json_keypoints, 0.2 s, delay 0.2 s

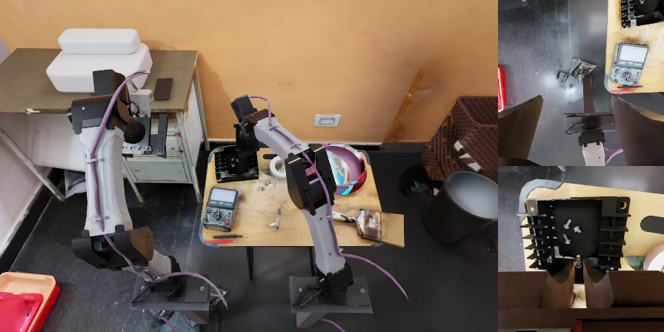R 442 38 86, 41 25 -88, 12 -97 -22, 11. L 273 269 312, 48 -1 -88, -3 -100 -1, 87. Camera -178 -24 905, 57 4 -82, 2 -100 -3
{"right": {"points": [393.4, 7.9, 191.5, 440.2, 52.6, 89.3, 443.8, 22.7, 82.5]}, "left": {"points": [215.4, 270.1, 417.0, 271.7, 215.5, 311.6, 274.9, 322.4, 312.2]}}

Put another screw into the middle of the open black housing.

{"right": {"points": [400.1, 26.6, 136.8, 441.8, 63.3, 30.0, 443.1, 43.8, 25.7]}, "left": {"points": [215.4, 270.1, 417.1, 271.8, 215.4, 311.8, 275.1, 322.4, 312.4]}}
